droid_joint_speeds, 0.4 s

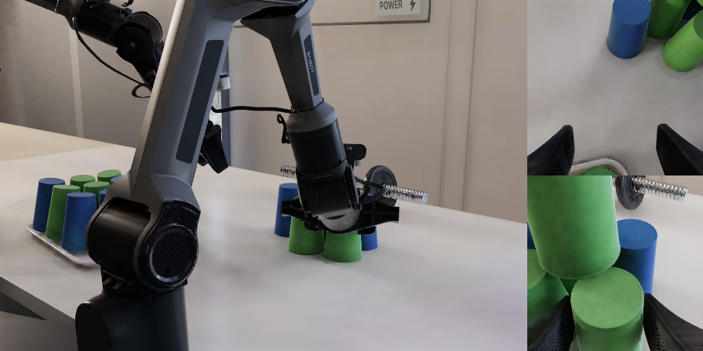R joints -2 116 -38 -40 -52 14, 429 -214 60, 78 45 -43, 50 -87 0, 49. L joints -48 106 -79 17 40 -38, 346 -9 137, 46 -17 -87, -34 -94 1, 59. Camera -298 -728 321, 71 67 -21, 68 -73 0

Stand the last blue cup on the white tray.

[0.00, 0.00, 0.00, 0.00, 0.00, 0.00, 0.55, 0.21, 0.91, -1.50, -0.45, 0.58, 0.90, 0.40]
